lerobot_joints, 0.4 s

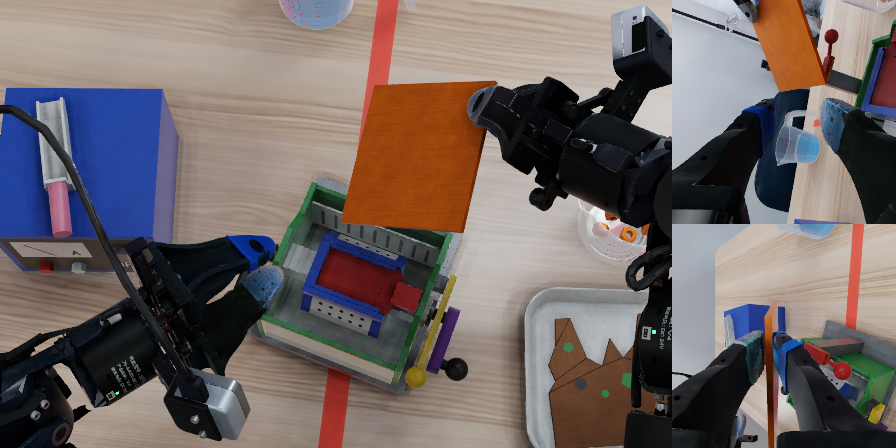R joints 25 18 -1 80 66 -8 -68, 396 -80 223, 51 68 -52, 4 -63 -78, 4. L joints 6 -41 34 93 39 13 -24, 272 55 189, 66 -74 -9, -34 -18 -92, 28. Camera 57 -20 913, 33 4 -94, 13 -99 0
{"right_j1.pos": 24.7, "right_j2.pos": 17.9, "right_j3.pos": -1.4, "right_j4.pos": 80.3, "right_j5.pos": 66.5, "right_j6.pos": -7.9, "right_j7.pos": -67.9, "right_grip.pos": 4, "left_j1.pos": 6.2, "left_j2.pos": -41.0, "left_j3.pos": 33.8, "left_j4.pos": 92.8, "left_j5.pos": 39.2, "left_j6.pos": 13.4, "left_j7.pos": -24.4, "left_grip.pos": 31}

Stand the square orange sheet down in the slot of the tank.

{"right_j1.pos": 28.2, "right_j2.pos": 20.1, "right_j3.pos": -6.0, "right_j4.pos": 79.7, "right_j5.pos": 64.4, "right_j6.pos": -1.5, "right_j7.pos": -71.0, "right_grip.pos": 0, "left_j1.pos": 11.1, "left_j2.pos": -43.0, "left_j3.pos": 35.0, "left_j4.pos": 89.1, "left_j5.pos": 45.1, "left_j6.pos": 15.1, "left_j7.pos": -20.5, "left_grip.pos": 31}
